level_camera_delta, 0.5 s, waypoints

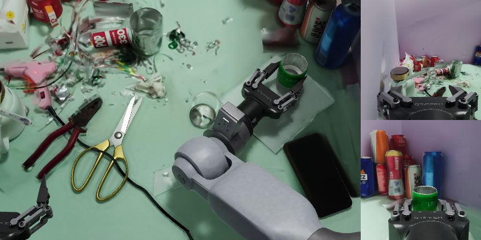R 225 965 571, 66 15 74, 74 0 -67, 54. L -269 841 307, 1 26 96, 100 2 -1, 102. Camera 1017, 0 90 43, 100 0 0

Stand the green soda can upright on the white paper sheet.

R499519500500500500489
